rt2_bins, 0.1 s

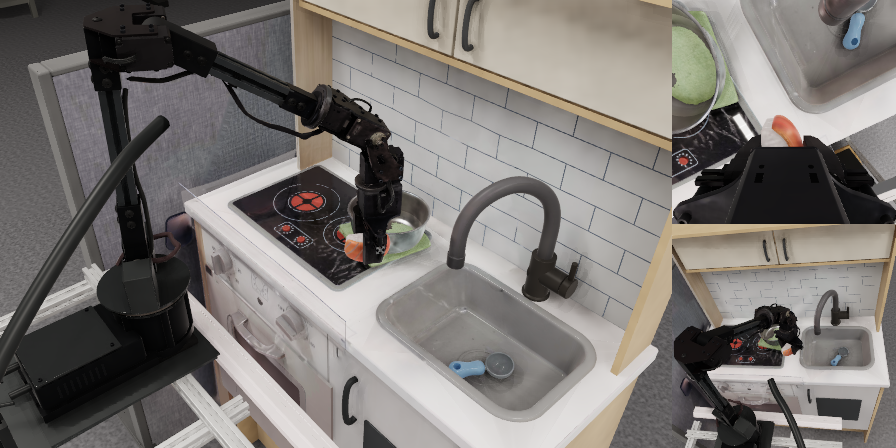R 253 -107 158, 0 0 -100, -45 -89 0, 32. Camera -184 -579 658, 51 63 -59, 78 -63 0

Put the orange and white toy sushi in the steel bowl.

0 137 134 131 128 128 133 255
